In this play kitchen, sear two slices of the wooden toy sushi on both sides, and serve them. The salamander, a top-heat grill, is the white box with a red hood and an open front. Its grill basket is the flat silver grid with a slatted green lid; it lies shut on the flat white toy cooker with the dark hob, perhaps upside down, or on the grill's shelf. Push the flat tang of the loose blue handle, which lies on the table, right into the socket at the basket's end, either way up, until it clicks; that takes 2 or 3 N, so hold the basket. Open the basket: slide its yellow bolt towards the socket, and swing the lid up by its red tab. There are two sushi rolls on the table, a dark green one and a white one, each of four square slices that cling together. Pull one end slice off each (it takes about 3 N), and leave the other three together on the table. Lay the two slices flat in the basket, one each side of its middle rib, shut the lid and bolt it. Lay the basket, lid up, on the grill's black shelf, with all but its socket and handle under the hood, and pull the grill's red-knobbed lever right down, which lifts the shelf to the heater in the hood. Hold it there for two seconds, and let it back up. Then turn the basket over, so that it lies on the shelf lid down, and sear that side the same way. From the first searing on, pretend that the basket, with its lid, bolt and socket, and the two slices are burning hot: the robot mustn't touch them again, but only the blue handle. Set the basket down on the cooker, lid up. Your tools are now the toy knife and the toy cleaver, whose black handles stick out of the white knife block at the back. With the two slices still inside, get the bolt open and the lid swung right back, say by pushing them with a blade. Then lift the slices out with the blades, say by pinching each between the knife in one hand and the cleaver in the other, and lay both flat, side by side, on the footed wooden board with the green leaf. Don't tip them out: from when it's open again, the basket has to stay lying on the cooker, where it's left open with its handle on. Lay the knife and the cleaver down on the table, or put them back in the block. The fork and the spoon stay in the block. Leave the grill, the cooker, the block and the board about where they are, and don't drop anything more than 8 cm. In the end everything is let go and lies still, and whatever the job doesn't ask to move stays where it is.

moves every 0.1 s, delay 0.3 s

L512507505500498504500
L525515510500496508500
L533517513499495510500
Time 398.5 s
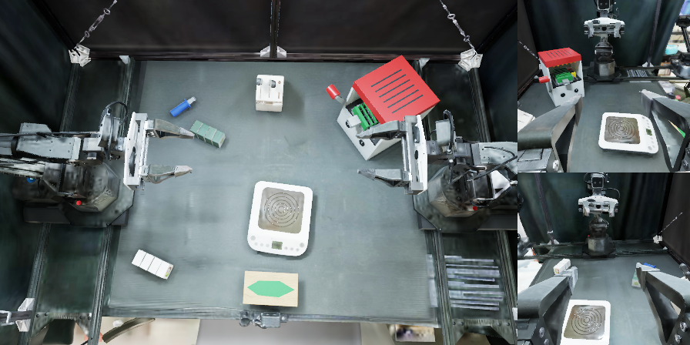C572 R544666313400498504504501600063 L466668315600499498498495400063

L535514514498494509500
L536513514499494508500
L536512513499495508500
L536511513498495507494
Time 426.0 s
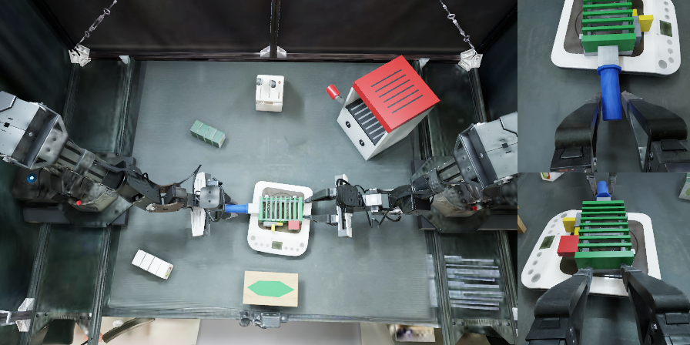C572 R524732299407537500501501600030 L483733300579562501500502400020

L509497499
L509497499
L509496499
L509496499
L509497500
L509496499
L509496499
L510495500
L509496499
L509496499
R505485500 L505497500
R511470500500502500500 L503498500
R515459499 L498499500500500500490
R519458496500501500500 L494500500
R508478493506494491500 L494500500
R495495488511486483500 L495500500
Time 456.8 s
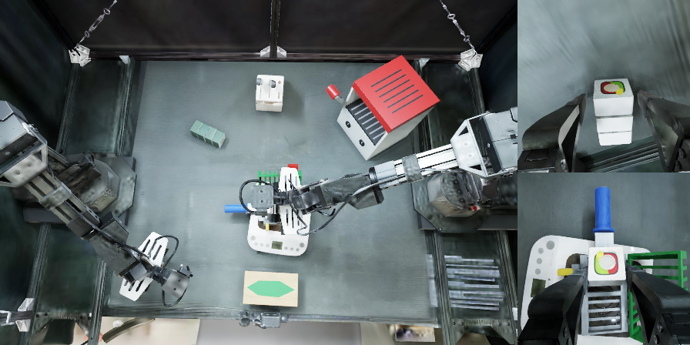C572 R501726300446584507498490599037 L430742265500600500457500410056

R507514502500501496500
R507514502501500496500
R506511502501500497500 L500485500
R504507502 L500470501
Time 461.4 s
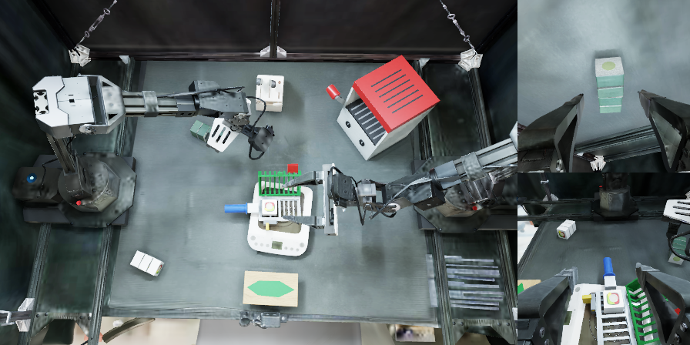C572 R510700296403523502502500600062 L470728351475596512454499411060

L482522507493498488500
L487524504495499491500
L493526500497499496500
L495527499
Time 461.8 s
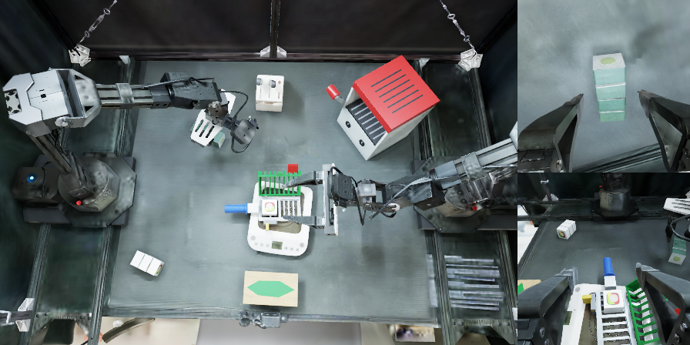C572 R510700296403523502502500600062 L465733354493600503453499412060

L496521498498499501460
L495514498498499502460
L494510498498499502460
L494509499499499502464
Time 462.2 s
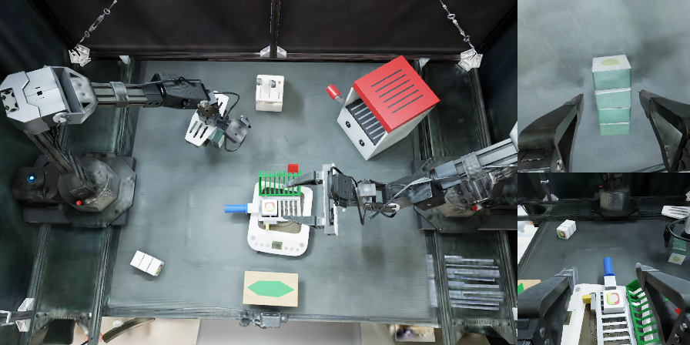C572 R510700296403523502502500600062 L463739355500600501453501412054

L494509498499499502464
L494508499499499502464
L494494499
L495479499
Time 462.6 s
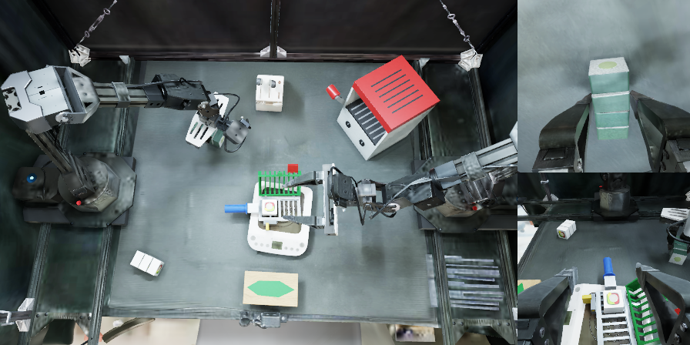C572 R510700296403523502502500600062 L463740355501600501452501412037

L501472488498495490490
L511469480497490477490
L515473472497488471490
L515476468496488469490
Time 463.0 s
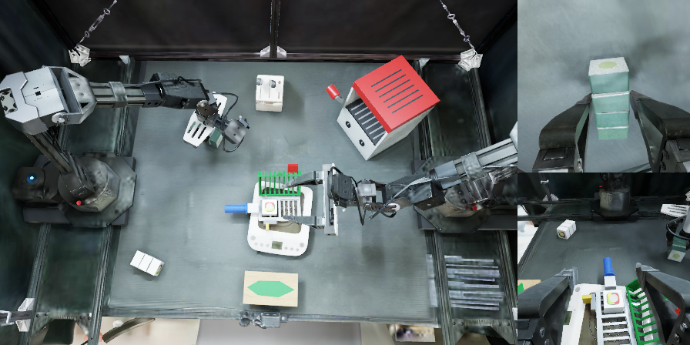C572 R510700296403523502502500600062 L462737353500600499453499412037

L516476463498491468490
L518475458499492468490
L520473453499493467490
L521473450499494468490
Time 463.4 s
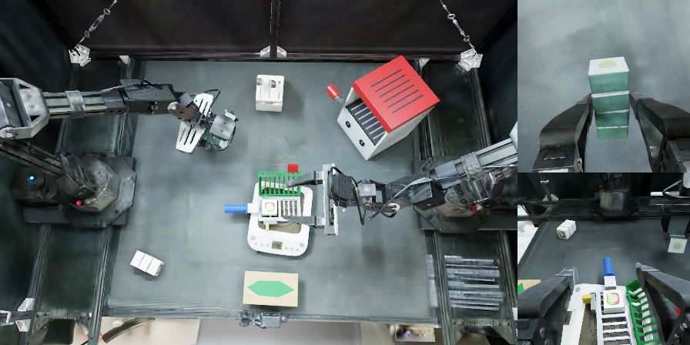C572 R510700296403523502502500600062 L467726345534594499467511406037

L521474448495494469490
L522474446492495469490
L522476447487495471490
L521478446485497473490
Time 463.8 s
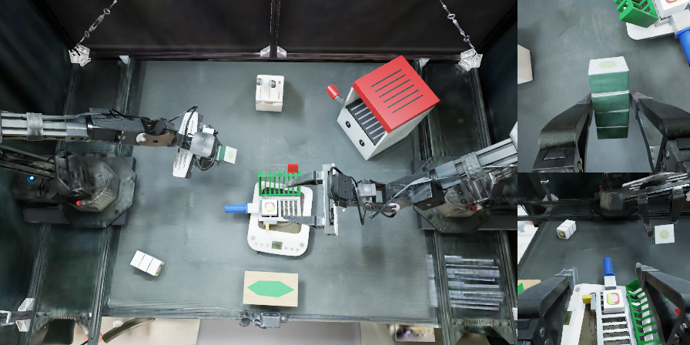C572 R510700296403523502502500600062 L475716329569572503482521404037

L522484449488499477490
L522490451490498481490
L526502464492497487490
L531510476494497491490
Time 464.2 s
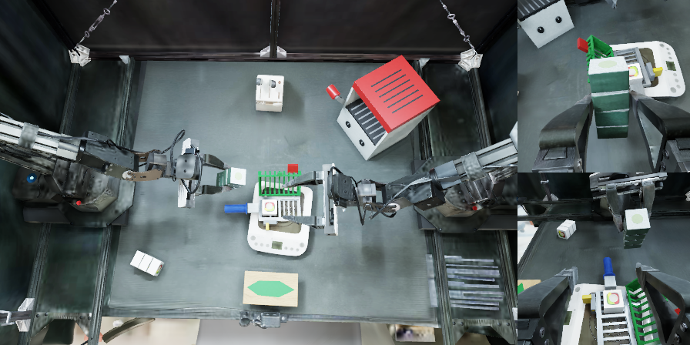C572 R510700296403523502502500600062 L483706310590543499494510401037

L536518490497498495490
L538522494
L526517498
L513508501
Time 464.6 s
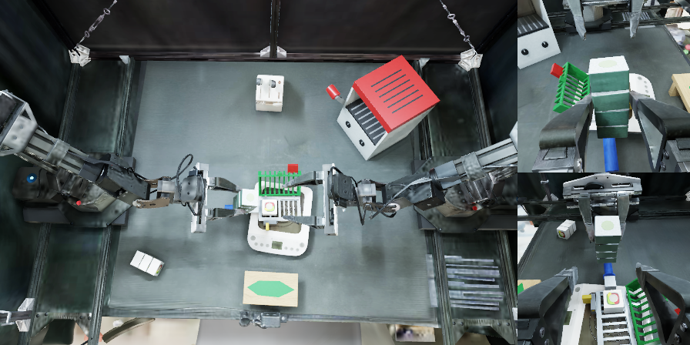C572 R510700296403523502502500600062 L492706298596528498498501400037

L505503500
L503502500
L503501500
L503501500
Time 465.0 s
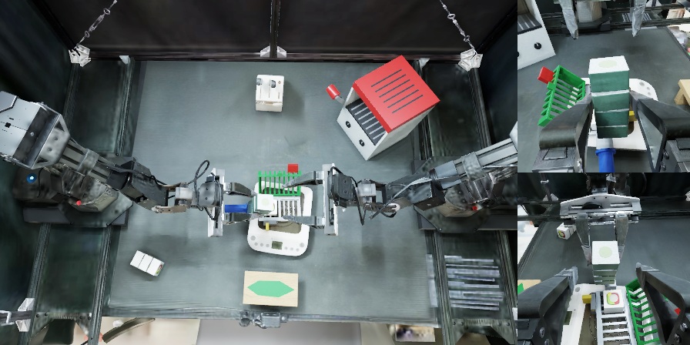C572 R510700296403523502502500600062 L499711297596527498497501400037

L502501500
hold
hold
hold
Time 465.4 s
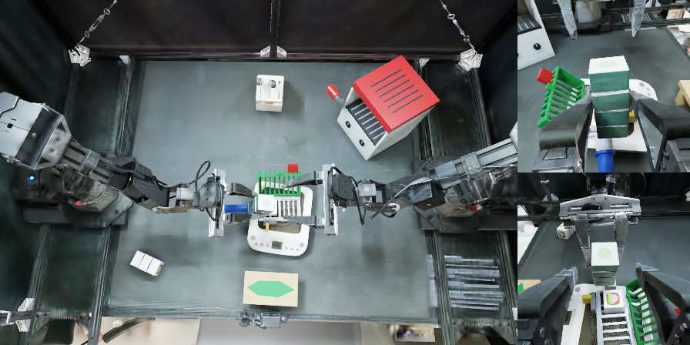C572 R510700296403523502502500600062 L499711297596527498497501400037

hold
R494505500
R489512499
R481512500
R477508501
R475503501
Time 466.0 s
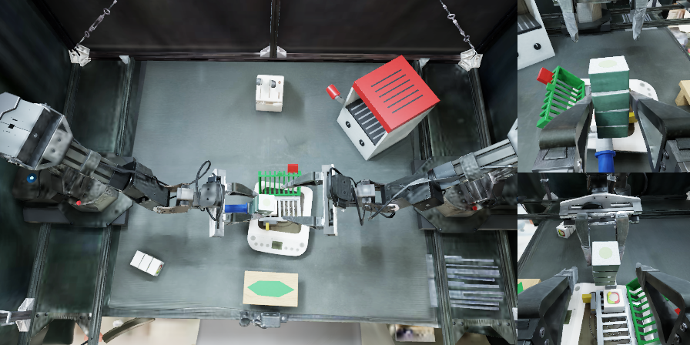C572 R509701296403524502502500600062 L499711297596527498497501400037

R474502501
R482500501
R491498500
R496497500499500500460
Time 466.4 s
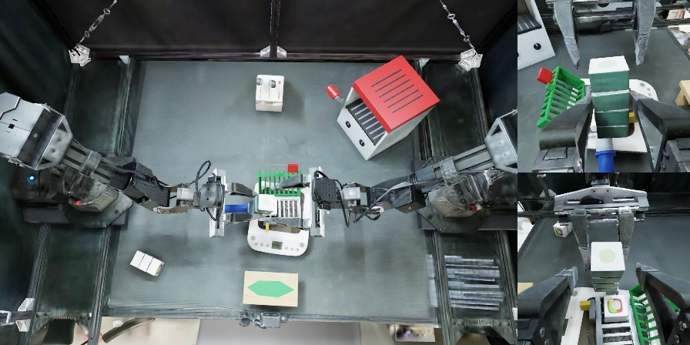C572 R502705296403524502502500600062 L499711297596527498497501400037

R497496500499501500460
R497496501499501500460
R496495500499500501465
R497495500499500501465 L501498501
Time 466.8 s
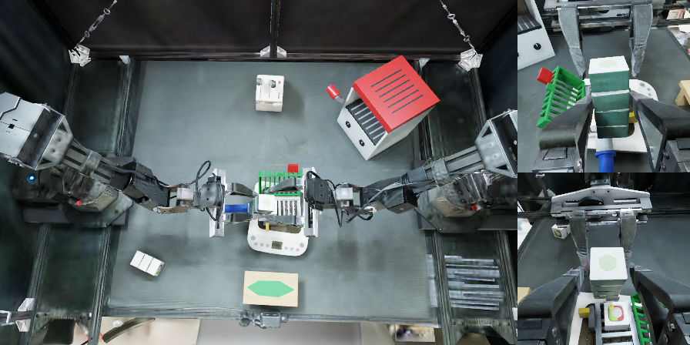C572 R500706297403525502502500600043 L499711297596527498497501400037

R497495500499500501465
R499489500
R501482500
R503476501
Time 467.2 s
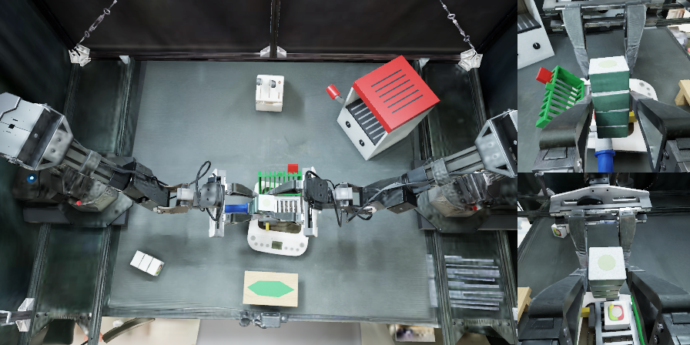C572 R500706297403525502502500600037 L499711297596527498497501400037

R503471500
R502475500500501503490 L498503500
R500482499500500503490 L498504500
R505501499496495496490 L485493500
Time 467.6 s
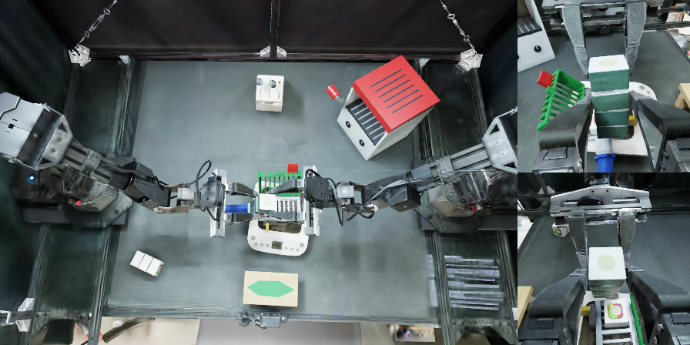C572 R501704297404527502502501600037 L500710297597526498497501400037

R509511499493491489490 L472483500
R513519505494491482490 L463473498
R517524507497493478490 L461472496
R519528506503496474490 L467487515505503507490
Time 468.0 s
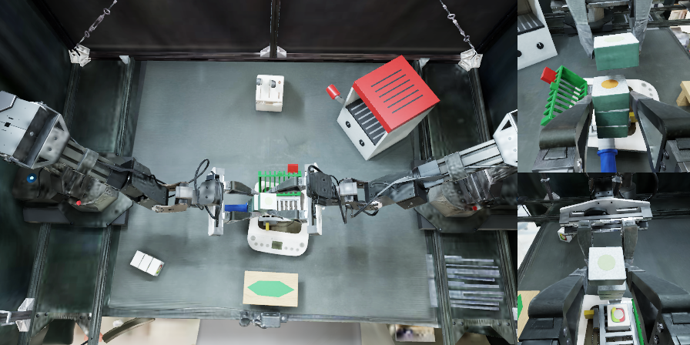C572 R501701296404528498499505600037 L497709298596527499499501400037

R519528506508498473490 L472508536509505516490
R518527505509500472490 L476521555513503523490
R518526504509500472490 L477525560516502526490
R517527503513501474490 L477529554515504528490
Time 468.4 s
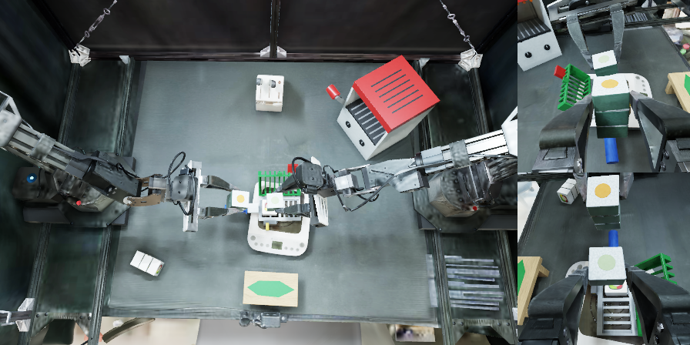C572 R507710298416554491495510599037 L485703300595532497495505400037

R517527502517502476490 L479527551512505529490
R511517500513500485490 L481526550506506530490
R505508499507498493490 L482528549500506532490
R501502499502499498490 L483528546498506532490
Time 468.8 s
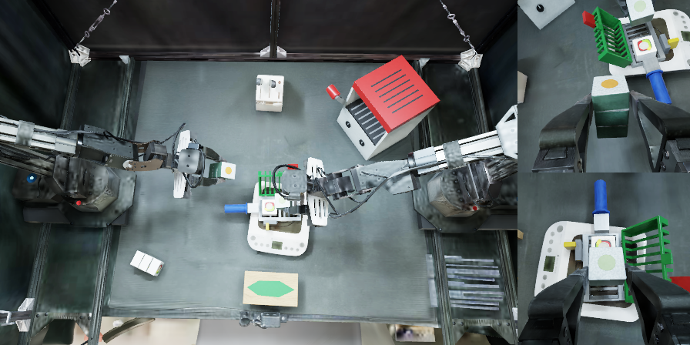C572 R513720301439579501500499600037 L476713321579561503488520403037

L483528542498507533490
L485526537500509533490
L487523535502510532490
L488522533503511531490
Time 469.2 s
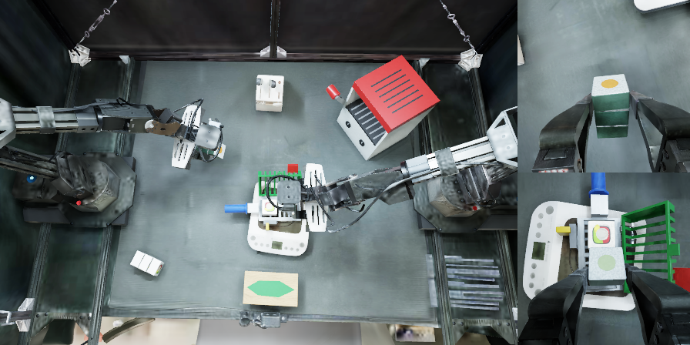C572 R515722301446584507499491600037 L469723338549587500474515405037

L488522532504512531490
L494513521503508520490
L499504510502504509490
L503498503
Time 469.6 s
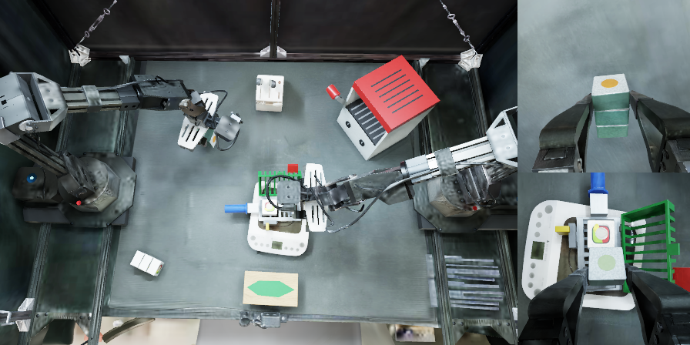C572 R515723301446584507499491600037 L463733350511599498458502409037

L503498500
L503497499
L503498499
L503497499
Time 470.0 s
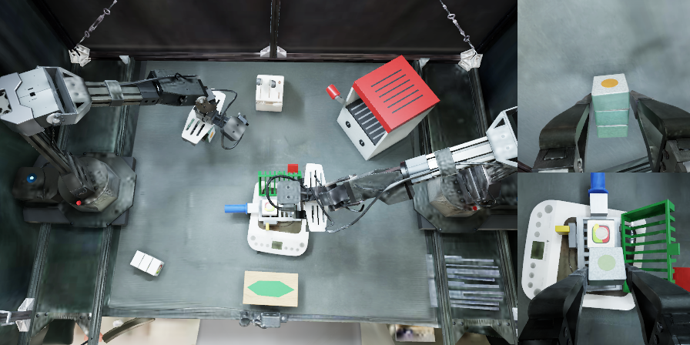C572 R515723301446584507499491600037 L461735355498600499453498412037

L503498499
hold
hold
hold
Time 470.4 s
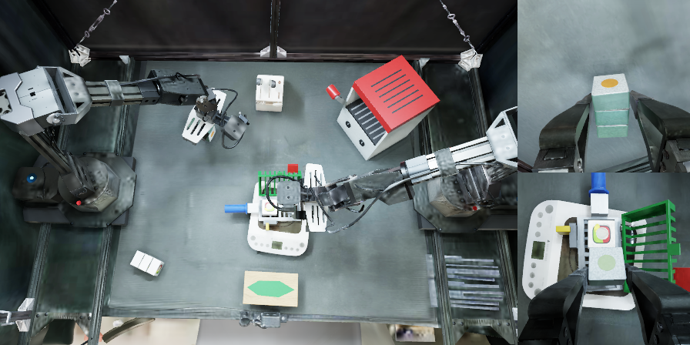C572 R515723301446584507499491600037 L462735355498600500453499412037

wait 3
R502504500501500499490 L500508500
R504510499501500497490 L499516500
R506514499501500496490 L499519499
R507516499501500495490 L497519498
R505512500500501496490 L496513498
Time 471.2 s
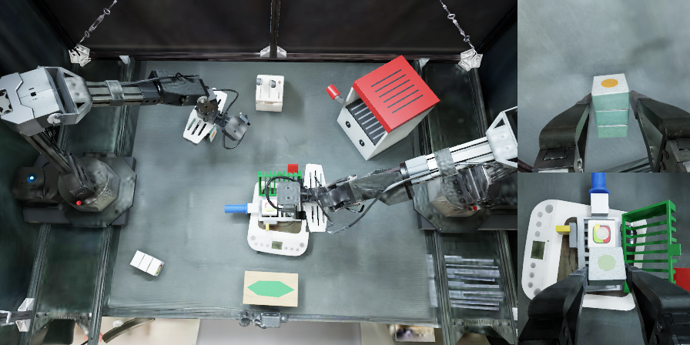C572 R515723301447584508498490599037 L462736355499600500453499412037

R503506500 L496508499
R502505501 L495505498499500501520
R502506501 L495506498499500501520
R502509501 L495505498499500501517
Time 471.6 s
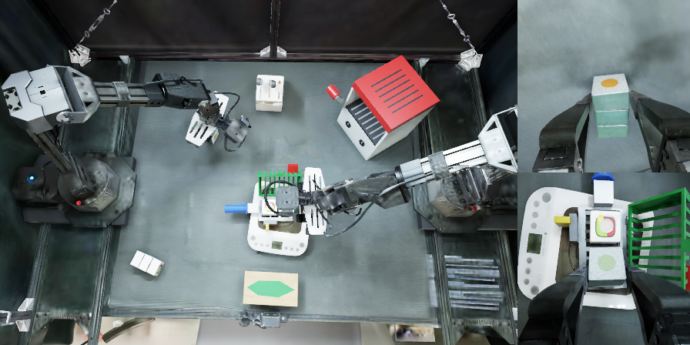C572 R516727300450586508498489599037 L463740355499600500453500412037

R502511501 L495505499
R503509501500500500514 L496503499
R504507501500500499510 L498502500
R505505501500500499508
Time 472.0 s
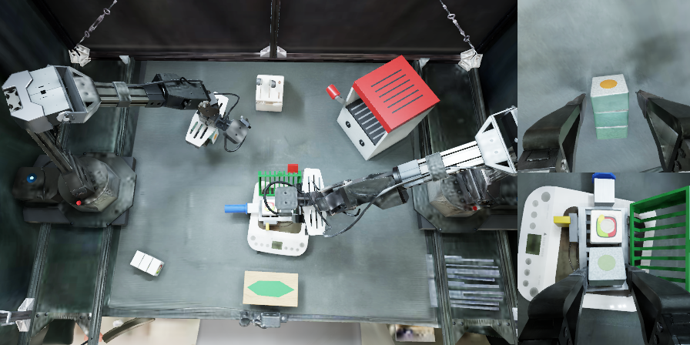C572 R516728300450586508498489599037 L463740355499600500453499412055

R507506502 L498501500
R506505502
R506505501
R505504501 L501484501
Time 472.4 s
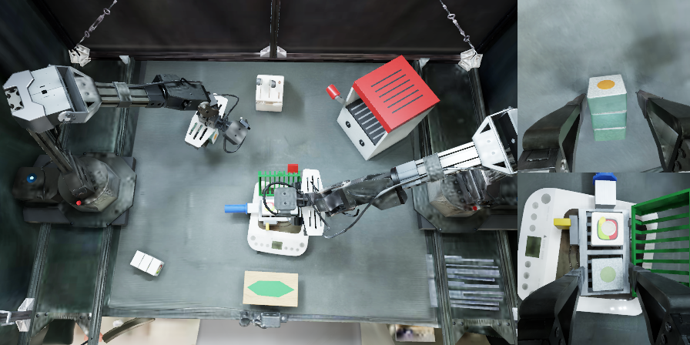C572 R515729300449586508498489599046 L462741354498600499453499412055

R504502501 L501469501
R503486501 L502457502
R503471500 L504453503
R502457500 L507466493497495487500
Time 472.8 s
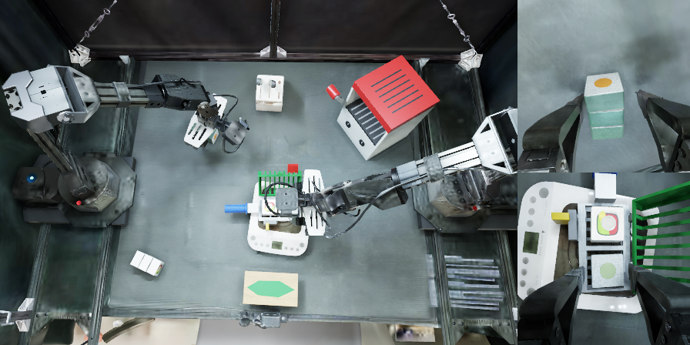C572 R516730300450586508498489599046 L461739354497600499453497412055

R498450499 L510480483494491476500
R496458506504491497500 L511489476494489469500
R495467513508481492500 L511493472494489467500
R495474520508476489500 L514493465500491467500
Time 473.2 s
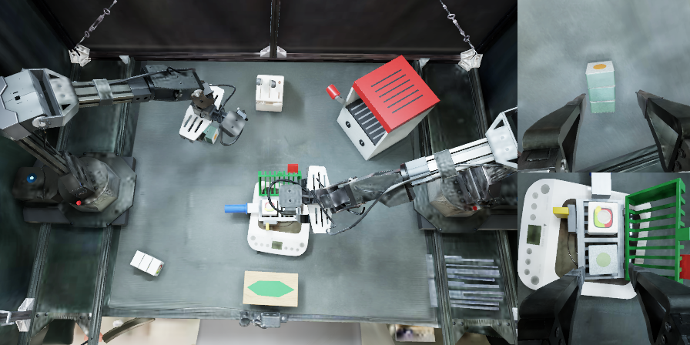C572 R519723301453588509498489599046 L462728352505600496455499411055

R495478525506475487500 L515494461505492468500
R495483524503474487500 L517495452508495469500
R496488523501473486500 L516497448509497471500
R496489522497472488500 L515498448507498473495
